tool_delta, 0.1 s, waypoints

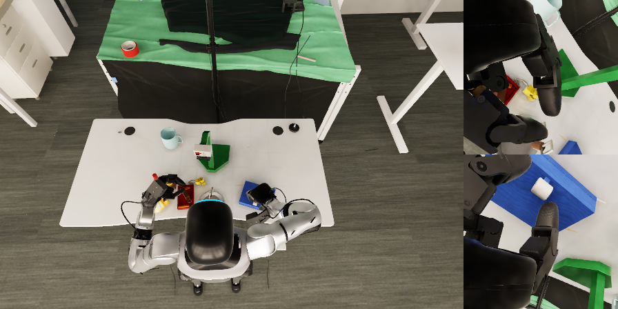R 106 1100 398, -1 100 5, -73 -4 68, 38, tips 2 58 132, 0 106 127, -44 44 62. L -190 958 408, 90 42 4, 5 0 -100, 12, tips 18 -72 127, 17 -87 130, -33 -36 59. Camera 1157, 0 86 50, 100 0 0

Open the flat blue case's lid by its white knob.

R500505496497503523507t500501500i500500500 L500500500500499500507t500500500i500501500
